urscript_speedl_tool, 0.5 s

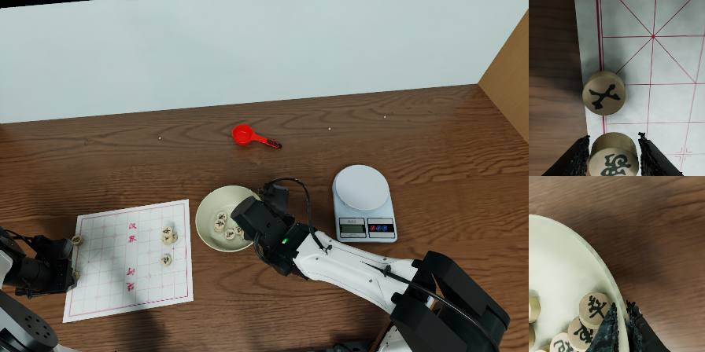R -17 712 298, -15 74 65, 97 24 -4, 8. L -485 768 156, 0 100 6, 99 -1 12, 25. Camera 813, -2 87 50, 100 2 0

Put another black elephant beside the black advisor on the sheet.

speedl(in_tool([0.000, 0.000, 0.000, 0.00, 0.00, 0.00]), a=5) # right
rq_move(255) # right
speedl(in_tool([-0.001, -0.001, 0.003, 0.00, 0.00, 0.00]), a=5) # left
rq_move(194) # left
